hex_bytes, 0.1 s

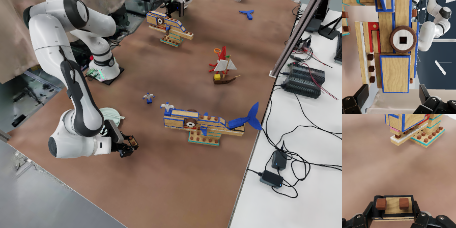R -194 823 404, 61 70 38, 56 -3 -83, 64. L -83 756 1489, -68 1 -73, 0 -100 -1, 84. Camera 901, -1 82 57, 100 1 0

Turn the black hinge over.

7FA7FF8017F87F9805BAA8008008008008008000CE
